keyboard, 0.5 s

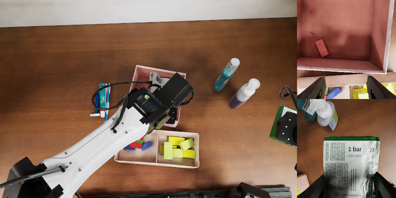R 349 519 133, 18 89 43, 92 0 -39, 49. L 27 632 217, 8 93 35, 99 -4 -13, 46. Camera 794, -1 93 37, 100 1 0

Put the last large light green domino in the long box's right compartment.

R> x13 L> a1 r1 w2
